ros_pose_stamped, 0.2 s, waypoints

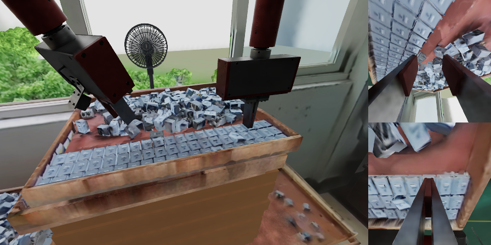R 409 -235 8, -1 1 -100, 4 -100 -1, 0. L 415 45 65, 26 -33 -91, 80 60 1, 36. Base. Head -14 30. Camera 85 -11 215, 85 -18 -49, -22 -98 -2
right_pose: {position: {x: 0.4090, y: -0.2354, z: 0.0077}, orientation: {x: -1.000, y: -0.018, z: 0.005, w: 0.004}}
right_gripper: {position: 0.0000}
left_pose: {position: {x: 0.4149, y: 0.0448, z: 0.0649}, orientation: {x: 0.436, y: 0.874, z: -0.091, w: 0.192}}
left_gripper: {position: 0.0358}
base: {forward: 0.0000, left: 0.0000, turn_left: 0.000}
head: {pan: -0.244, tilt: 0.521}

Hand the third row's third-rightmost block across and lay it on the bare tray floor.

right_pose: {position: {x: 0.4160, y: -0.2357, z: 0.0079}, orientation: {x: -1.000, y: -0.014, z: 0.004, w: 0.007}}
left_pose: {position: {x: 0.4147, y: 0.0447, z: 0.0651}, orientation: {x: 0.437, y: 0.874, z: -0.091, w: 0.192}}
left_gripper: {position: 0.0356}
base: {forward: -0.0001, left: -0.0001, turn_left: 0.000}
